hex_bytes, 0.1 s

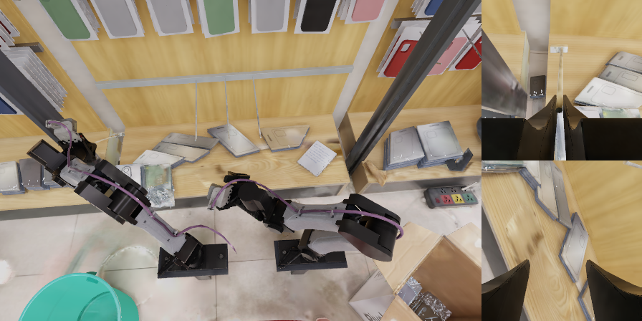R -67 872 394, -71 32 63, 31 -66 69, 59. L -539 853 531, -3 40 92, 99 -10 8, 6. Camera 1282, -2 88 48, 100 2 0

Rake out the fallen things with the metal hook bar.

8098057F080080482D5157F17CF81381A816826FFF
